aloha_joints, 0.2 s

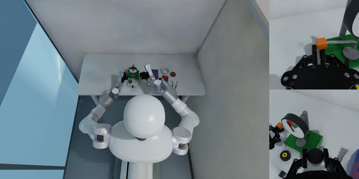R joints 51 26 -55 -91 64 40 -22, 602 4 156, 74 47 -47, 53 -85 -1, 30. L joints -31 34 48 -80 -47 1 17, 648 171 79, 96 -22 -16, -23 -97 0, 5. Camera -165 26 1303, 46 3 -89, 7 -100 0
[-0.536, 0.586, 0.839, -1.393, -0.813, 0.021, 0.290, 0.07, 0.882, 0.446, -0.960, -1.587, 1.125, 0.692, -0.381, 0.43]

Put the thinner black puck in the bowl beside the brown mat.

[-0.534, 0.586, 0.843, -1.391, -0.813, 0.020, 0.281, 0.05, 0.890, 0.508, -0.929, -1.595, 1.137, 0.694, -0.347, 0.28]
